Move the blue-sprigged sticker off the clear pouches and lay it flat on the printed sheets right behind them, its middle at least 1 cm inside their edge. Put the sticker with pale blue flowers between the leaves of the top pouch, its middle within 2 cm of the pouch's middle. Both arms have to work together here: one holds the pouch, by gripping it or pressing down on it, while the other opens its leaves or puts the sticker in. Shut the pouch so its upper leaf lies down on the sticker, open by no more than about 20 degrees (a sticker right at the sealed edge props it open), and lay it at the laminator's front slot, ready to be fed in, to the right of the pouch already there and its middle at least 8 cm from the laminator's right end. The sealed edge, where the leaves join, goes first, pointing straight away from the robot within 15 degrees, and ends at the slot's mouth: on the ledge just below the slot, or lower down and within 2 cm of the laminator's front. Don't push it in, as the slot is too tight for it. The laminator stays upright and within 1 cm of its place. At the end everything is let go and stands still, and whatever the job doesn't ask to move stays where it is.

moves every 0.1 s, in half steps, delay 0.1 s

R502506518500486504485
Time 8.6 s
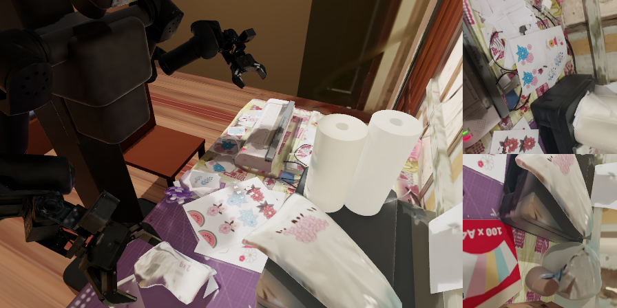C540 R465627316578561486482501402107e368618371 L525624498554559440425501434107e416610515

R505512538500472506485
R505524564500452512488
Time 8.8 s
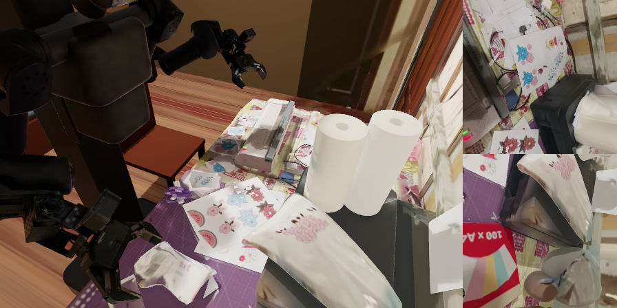C540 R466627319579562493491501400096e366617369 L525624498554559440425501434107e416610515

R504532580500438516500
R502536586496432518500
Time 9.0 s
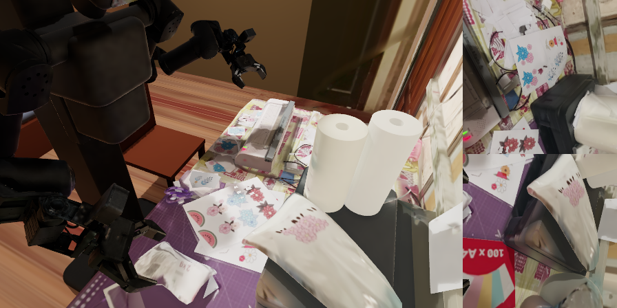C540 R467630328575565511513501401092e362614362 L525624498554559440425501434107e416610515

R502538588494430518500
R504538592492430518500
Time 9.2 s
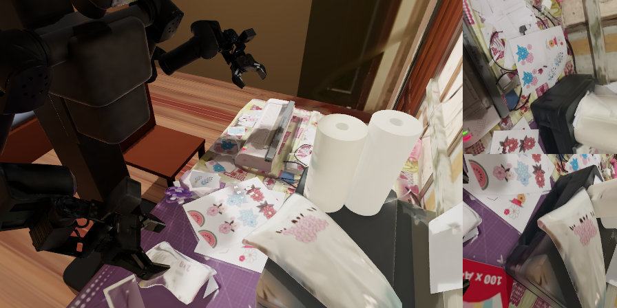C540 R468634339564571531543501409092e359609352 L525624498554559440425501434107e416610515

R504536590490430516500
R506532590488428514500
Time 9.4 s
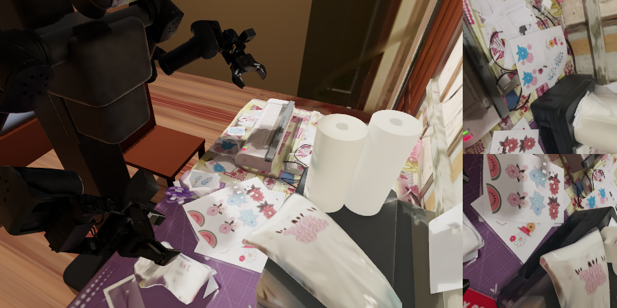C540 R468637346555574540559501419092e361606345 L525624498554559440425501434107e416610515

R506534588488428512500e552462403
R508532586484428510500
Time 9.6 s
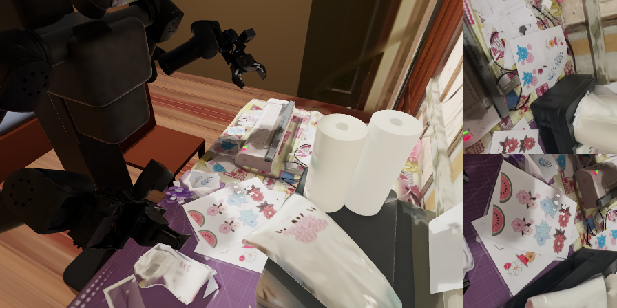C540 R469641358536578551581501441092e366602334 L525624498554559440425501434107e416610515

R508530584484430510500
R512528584482430506500
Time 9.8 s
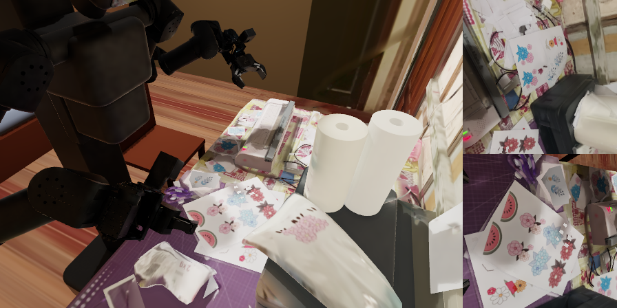C540 R469644365524581553591502458092e373601329 L525624498554559440425501434107e416610515

R514528584482428502500
R514526586484428500500
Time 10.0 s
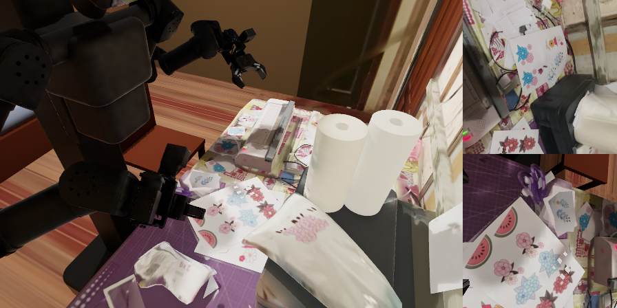C540 R469647373509585552598501482092e382601326 L525624498554559440425501434107e416610515

R516526588484430498500
R518526590484430496500
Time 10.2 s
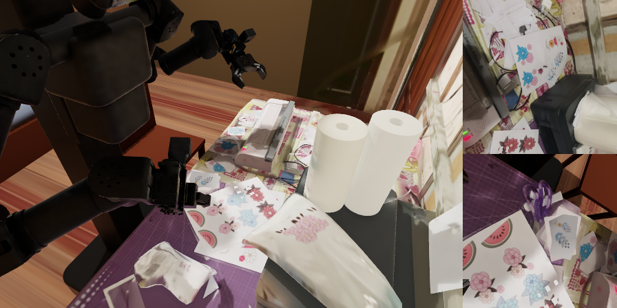C540 R470651384493588546599501513092e394604327 L525624498554559440425501434107e416610515

R518526590486430496500
R518526590486430494500e615502524
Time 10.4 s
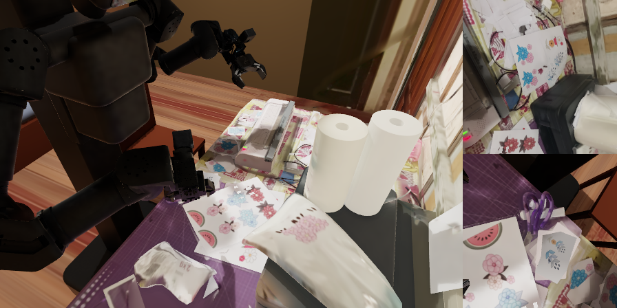C540 R471653391486590541595501532092e402605329 L525624498554559440425501434107e416610515

R516526590486430490500e617494528
R518526584484428488500
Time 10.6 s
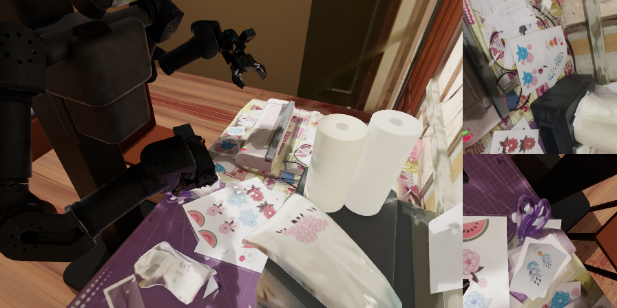C540 R472656400479592532584500554092e413605333 L525624498554559440425501434107e416610515

R516526586486428488500
R516526588490430486500
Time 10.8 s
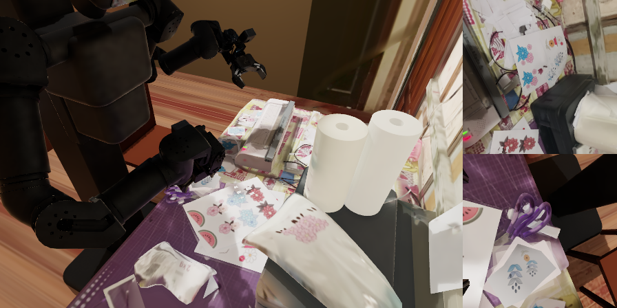C540 R473660411476595520563500578092e425605339 L525624498554559440425501434107e416610515

R516528588490430486500e609472560
R516528586492432486500e607462564
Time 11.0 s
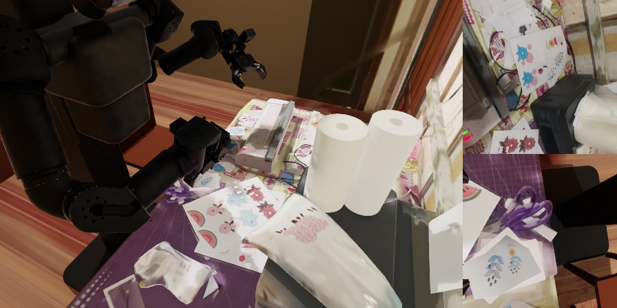C540 R474663420476596512542499591092e436602345 L525624498554559440425501434107e416610515

R520524580492432484500
R515520562494448486500
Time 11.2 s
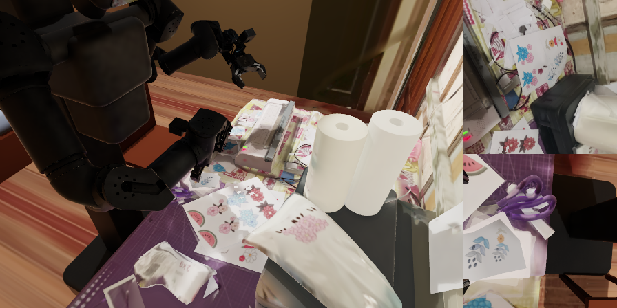C540 R475665426479598506525500597092e442600351 L525624498554559440425501434107e416610515

R511514548498464490500
R506508522498484496500e526482521
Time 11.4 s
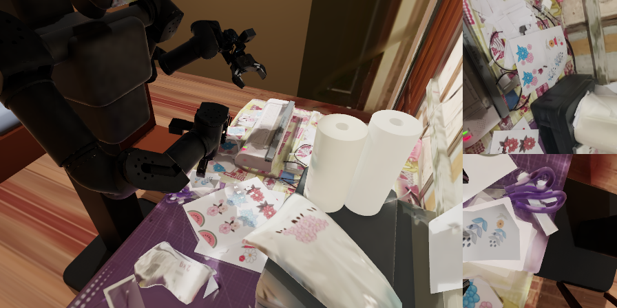C540 R476666431482598502511500599092e446599356 L525624498554559440425501434107e416610515

R504502506e516486506
R504500498
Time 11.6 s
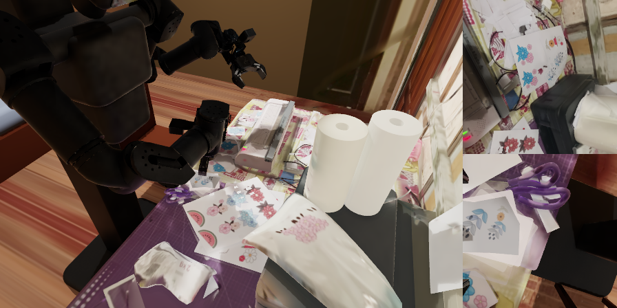C540 R476667432482598501509500600092e448598357 L525624498554559440425501434107e416610515

hold
hold
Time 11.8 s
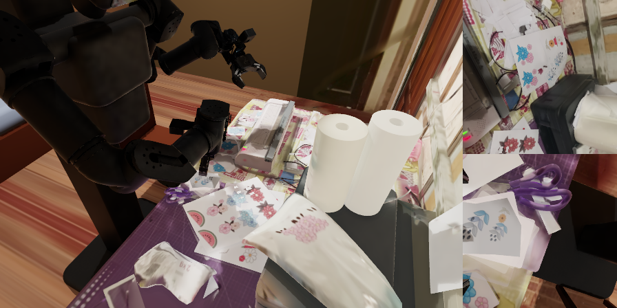C540 R476667432482598501509501600092e448597357 L525624498554559440425501434107e416610515

hold
R498516496
R494534494
R488558490
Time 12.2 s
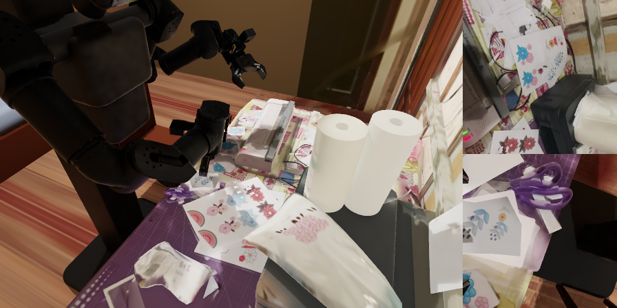C540 R476669431483599502510500600092e448598358 L525624498554559440425501434107e416610515

R482570488
R484560490
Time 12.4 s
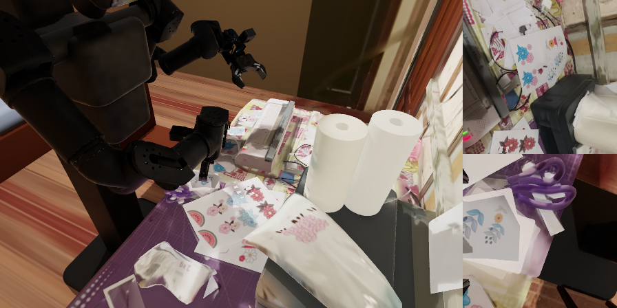C540 R475676430483599502510500600092e447599358 L525624498554559440425501434107e416610515

R490542496
R496520500
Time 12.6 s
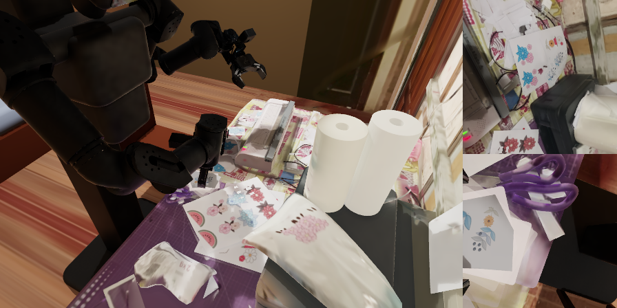C540 R474681430483598501510500600092e446600359 L525624498554559440425501434107e416610515

R498506502
hold
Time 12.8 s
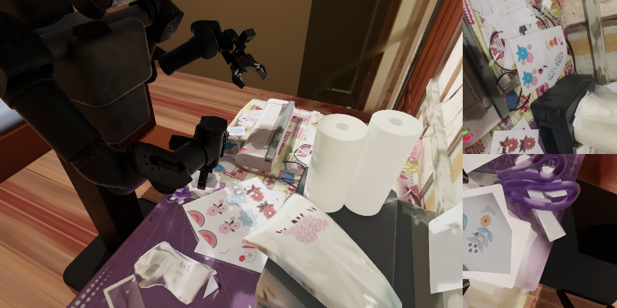C540 R474681430482598501510501600092e446600359 L525624498554559440425501434107e416610515

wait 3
R496502500
R496504500
R496502500
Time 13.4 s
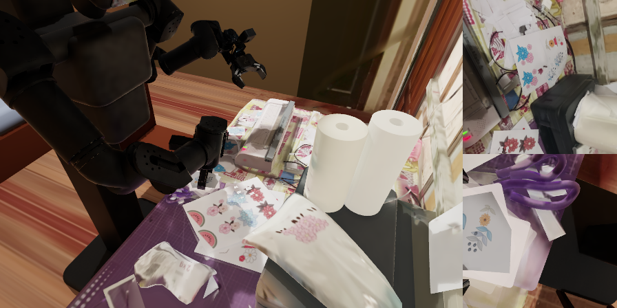C540 R474682430482598501509501600092e446600360 L525624498554559440425501434107e416610515

hold
hold
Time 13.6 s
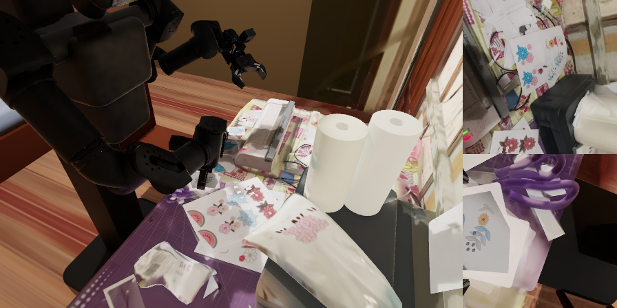C540 R474682430482598501509500600092e446600360 L525624498554559440425501434107e416610515

hold
R498500498500500500480
R498502498500500500480
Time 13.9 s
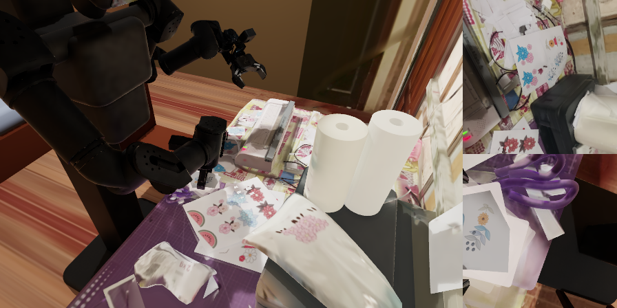C540 R474682430482598501509500600088e446600359 L525624498554559440425501434107e416610515

R500502498500500500485
R500500500500500500494
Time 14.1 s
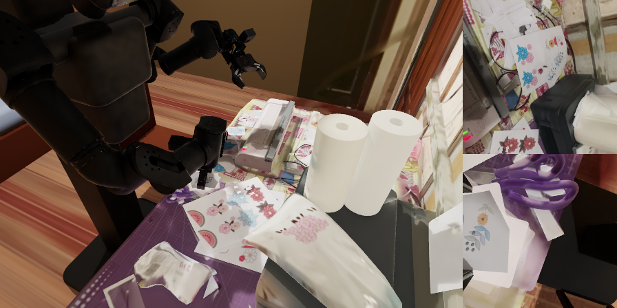C540 R473682430482598501509500600078e446600359 L525624498554559440425501434107e416610515

R500500500500500500494
R500500500500500500494
R500500500500500500504
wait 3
R502480496 L492520506502490506500
R502458492 L484542512504482510500
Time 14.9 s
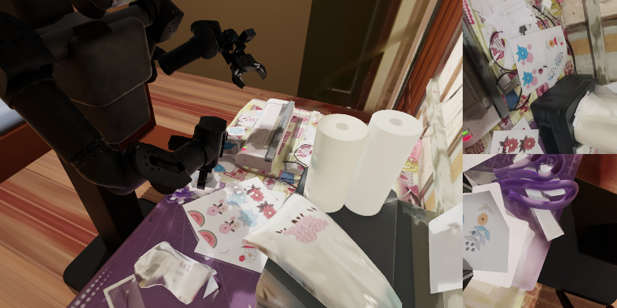C540 R473680429482598501509501600078e446600358 L524627500555561444428501431107e415610513

R523460448502492498500 L470570519506470518500
R540476405502484498500 L462592525508460524500e450480489
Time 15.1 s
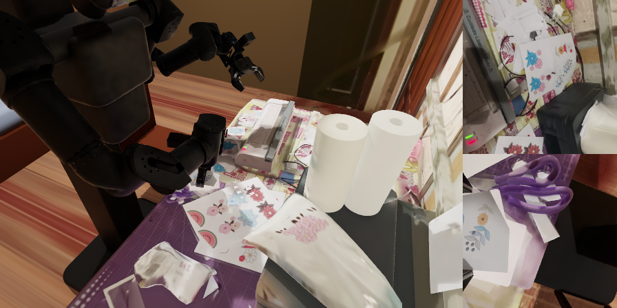C540 R473677427482598502506499600078e446598355 L522632502557565450434499424107e412609512

R555494369498482498500 L456602523509456526500e454478489
R559502363498480498500 L451606527511456528500
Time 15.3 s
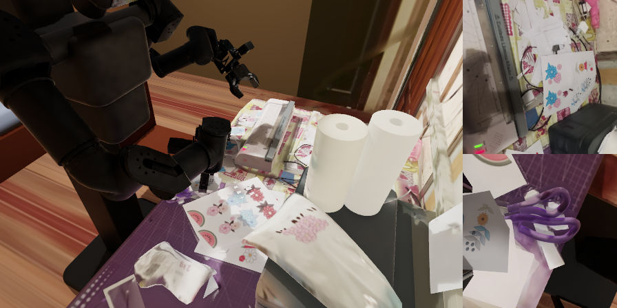C540 R479676412482598501496498600078e448593349 L517645506558574466452497412107e407608509

R552526381496484498500 L453604525509456526500
R544544401496488498500e510488502 L456602521509456526500
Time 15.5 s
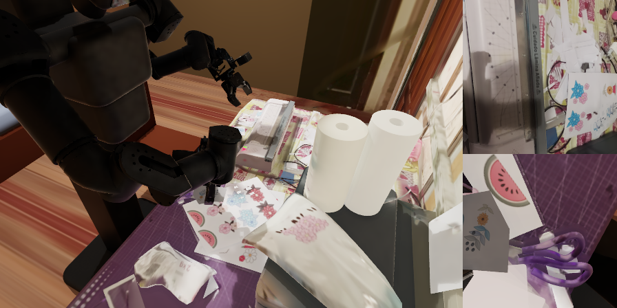C540 R483678403482598499492499600078e449591347 L514653508558578475464497407107e406607508

R521546450498492500500e504506516 L457604527509456526500
R510536488 L458600523509458526500
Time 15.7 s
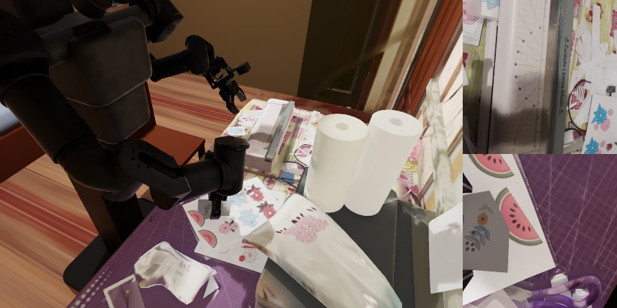C540 R485683395483598497489501599078e450591348 L510663511553584487480498402107e405608507

R500520508502500500514 L466578521506468520500
R500506504500500500512 L478554510502478514500
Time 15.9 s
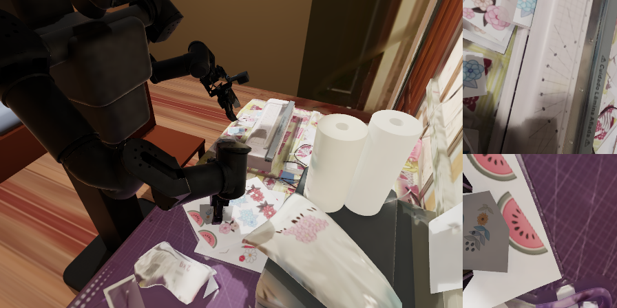C540 R485686396483598498488500599083e450592349 L506673514547588497494500400107e406609506

R500500502500500500509 L488528506502488506500
L498510502
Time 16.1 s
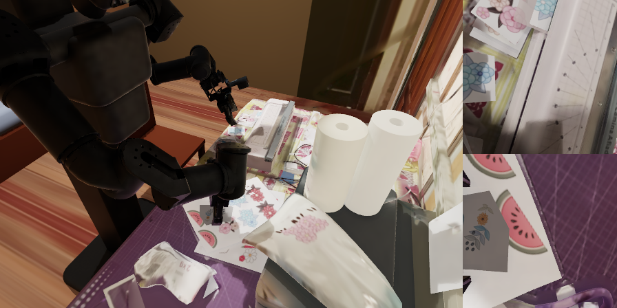C540 R485686396483598498488500599089e450592349 L505675514546589499497500400107e407609506

hold
hold
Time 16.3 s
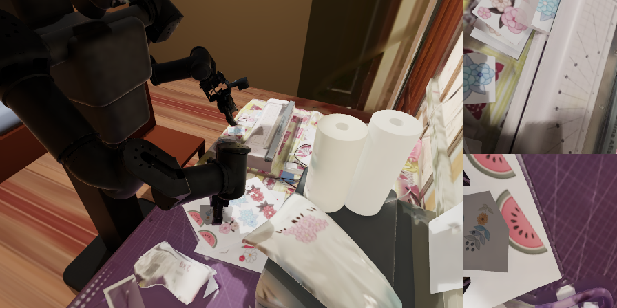C540 R485686396483598498488500599089e450592350 L505675515546589499498500400107e406609506

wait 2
R502478504
R500458504
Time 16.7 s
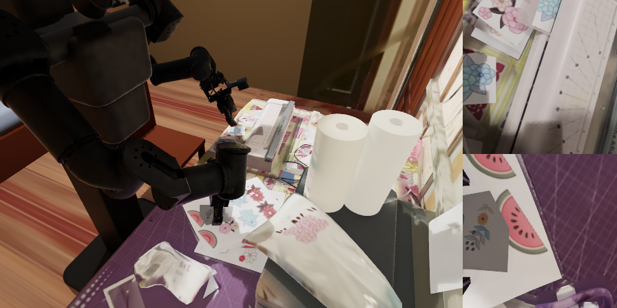C540 R485684397482598498488500599089e450591349 L505675515546589499498500400107e406609506

R495440528502500494500
R489434552502500490500
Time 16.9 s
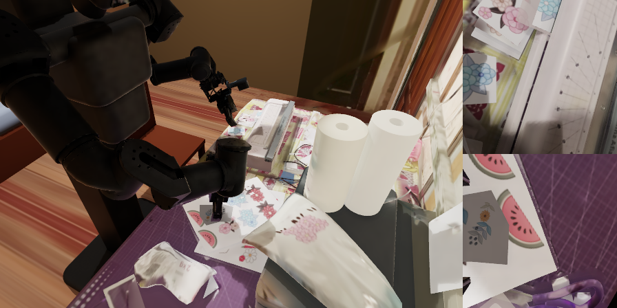C540 R485677400485599497489501599089e449591346 L505675515546589499498500400107e406609506

R476454589504500488500
R468476605504500486500
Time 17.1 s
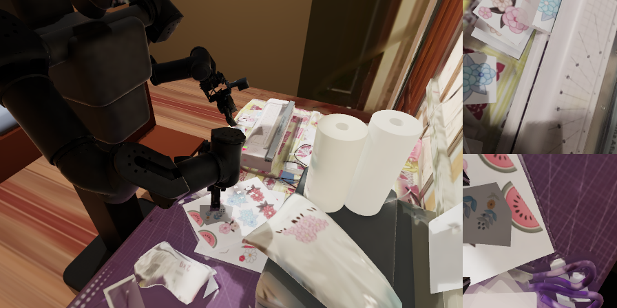C540 R484674406488599497490501599089e448592346 L505675515546589499498500400107e406609506

R460488611504498488500
R462488609504496488500
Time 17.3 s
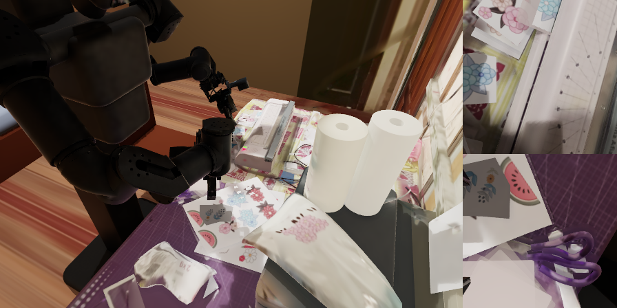C540 R480672419495600498490501599089e447595350 L505675515546589499498500400107e406609506

R470492583504496492500
R475494561504498494500
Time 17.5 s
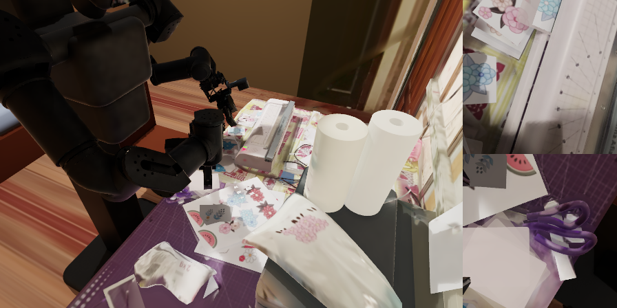C540 R477672425497600499489500599089e446597352 L505675514546589499498500400107e406609506

R489498528e490516516
R492498512
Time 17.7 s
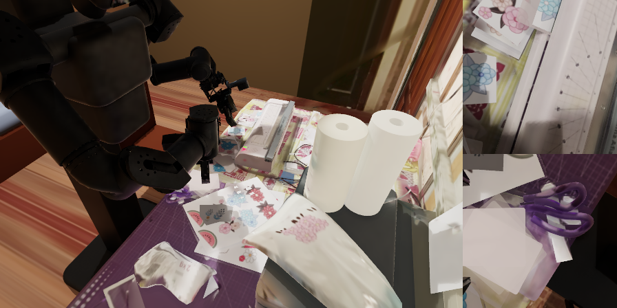C540 R476671428499600499489501599089e446599354 L505675514546589499498500400107e406609506

hold
hold
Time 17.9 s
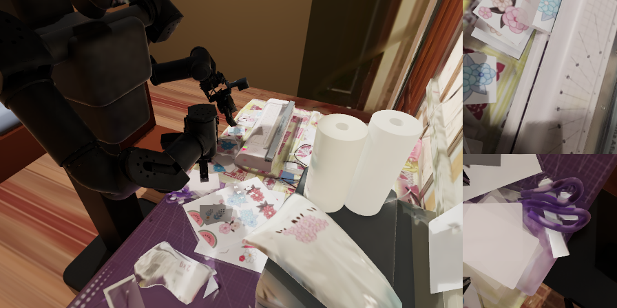C540 R476671429498600500489500599089e445599355 L505675515546589499498500400107e406609506

hold
hold
R492512500 L508512498500500500472
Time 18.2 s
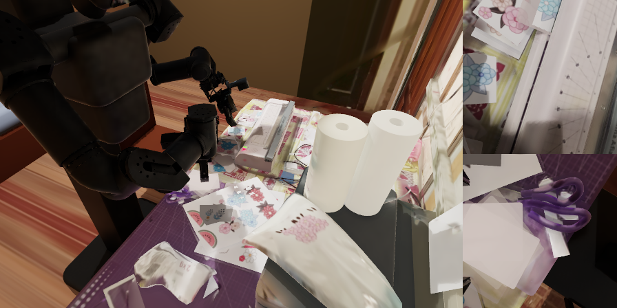C540 R476671429498600500489500599089e445600355 L505675515546589499498500400107e407609506

R484526498 L518524498500500500472
R472544499 L526540495500500500478
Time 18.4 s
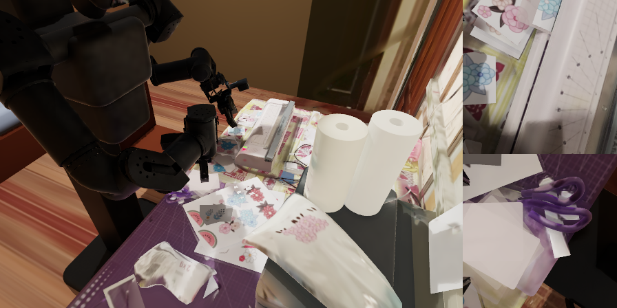C540 R474674429499600500489500599089e444601355 L507679514546589499498500400082e408610506

R468554497 L530548495500500500494e531506527
R476548494 L520542496e523498534
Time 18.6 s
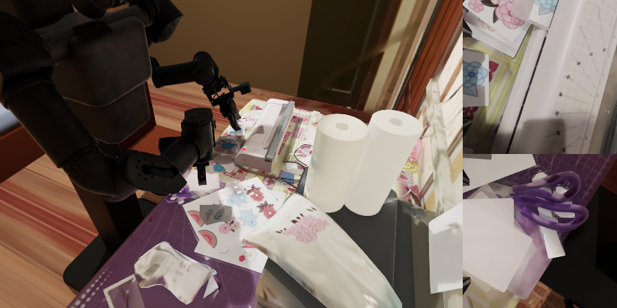C540 R472678429500600500488500599089e443602355 L510682513546589499498500400079e410610508

R488536494 L506532504
R498518496 L498518500
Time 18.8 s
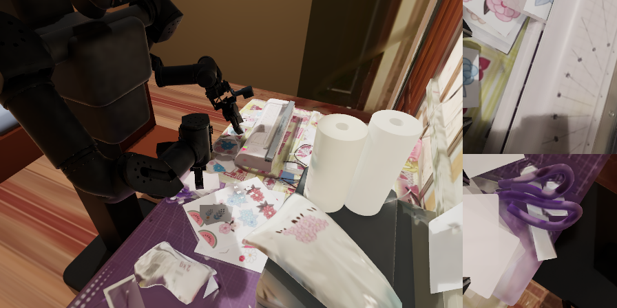C540 R471682428499600500489500599089e441603355 L510686514546589499498500400079e412610510

R498508500 L498506500
hold
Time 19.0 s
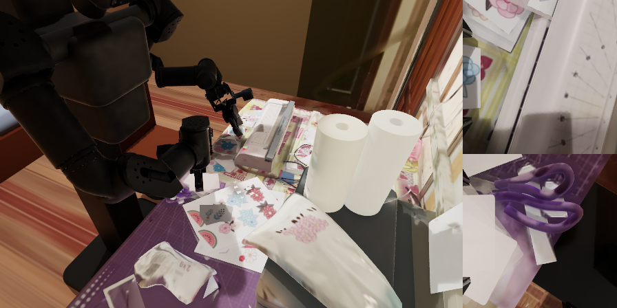C540 R471682428499600500489500599089e441603355 L510686514545589499498500400079e412610510

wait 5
R498500500
R498500498
hold
hold
hold
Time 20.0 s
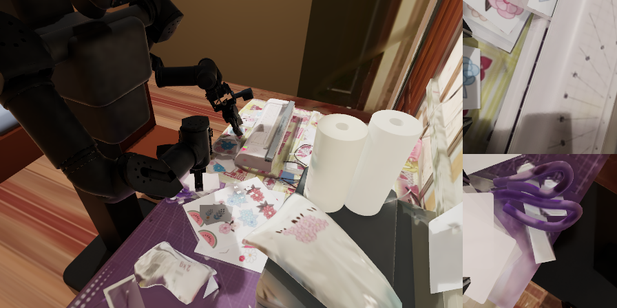C540 R471683428499600500489500599089e441603355 L510686514545589499498500400079e412610510

hold
R500500500500500500480 L500500500500500500483
R500500500500500500480 L500500500500500500483
